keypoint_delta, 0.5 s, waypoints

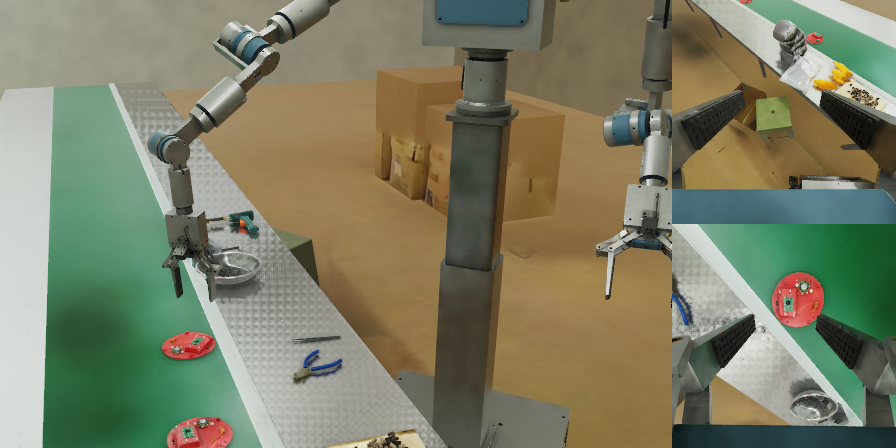R -330 741 1532, 5 100 5, -95 3 30, 78. L 498 526 1060, -27 69 -67, -92 2 38, 92. Base. Camera 875, 0 34 94, 100 0 0

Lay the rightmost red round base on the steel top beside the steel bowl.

R499524499500501496491499497 L500500500 B500500500
